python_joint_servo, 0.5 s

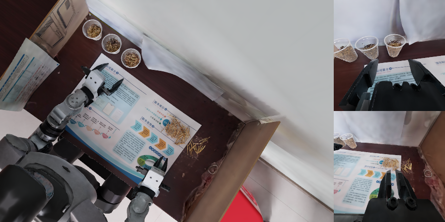R joints 32 -50 -9 -49 57 28 -17, 218 -198 106, 85 14 -50, 16 -99 1, 10. L joints -12 3 -5 -22 0 49 0, 343 107 61, 89 -13 -43, -15 -99 -2, 66. Camera 288 -172 1187, 5 5 -100, 61 -80 -1
right.servo_j([0.565, -0.867, -0.161, -0.855, 0.991, 0.485, -0.302])
right.gripper.move(0.010)
left.servo_j([-0.204, 0.045, -0.087, -0.390, -0.005, 0.857, 0.002])
left.gripper.move(0.066)

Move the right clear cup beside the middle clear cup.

right.gripper.move(0.011)
left.servo_j([-0.182, 0.046, -0.086, -0.414, -0.015, 0.868, -0.003])
left.gripper.move(0.067)
